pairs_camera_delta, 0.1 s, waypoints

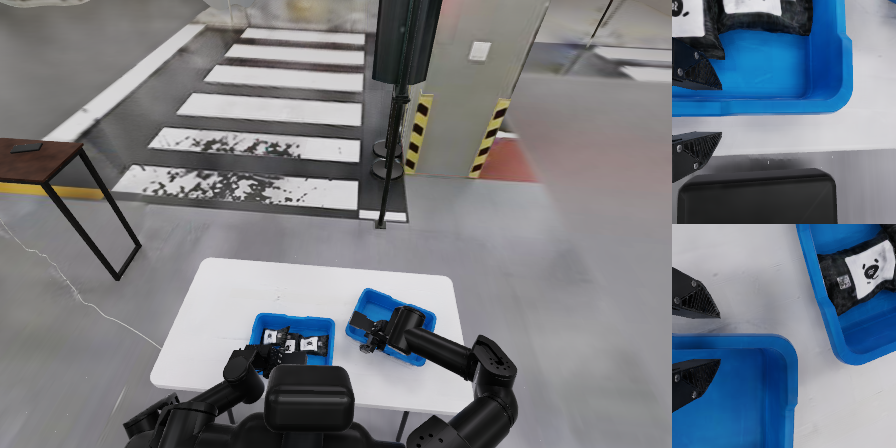R 112 445 1264, -27 43 86, 42 -76 50, 41. L -159 541 1182, 29 62 73, -9 78 -62, 41. Camera 1293, 3 -69 -72

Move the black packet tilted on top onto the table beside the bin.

R: position x=+1 y=-7 z=-19 rotation rx=-0.1 ry=+0.0 rz=-0.2 grip=+1 | L: position x=-7 y=-15 z=-16 rotation rx=+0.5 ry=+0.2 rz=+0.5 grip=+1
